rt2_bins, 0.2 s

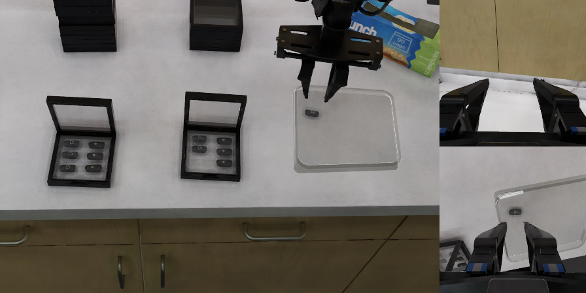R 487 -321 56, -4 -6 -100, -36 -93 7, 26. L 292 313 488, 99 7 10, 7 -100 -2, 65. Camera 1 0 701, 53 -19 -83, -21 -97 9

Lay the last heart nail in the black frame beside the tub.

0 129 128 122 129 127 139 152 128 128 128 128 128 128 0
